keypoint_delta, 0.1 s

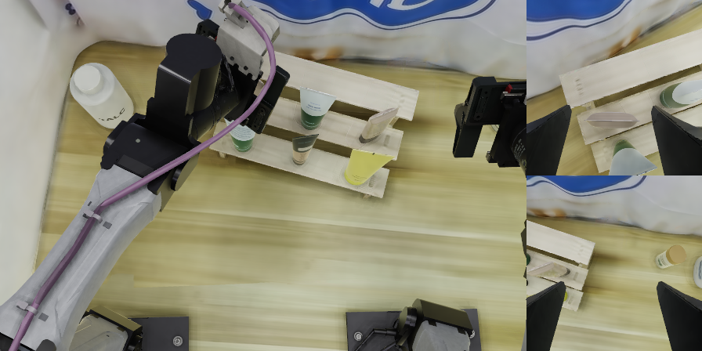R 275 607 205, -2 56 83, 100 -1 3, 87. L -15 713 289, 51 52 69, 80 -1 -59, 77. Camera 905, 0 98 20, 100 0 0

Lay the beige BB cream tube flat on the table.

R500500500 L500501500496501502503501496
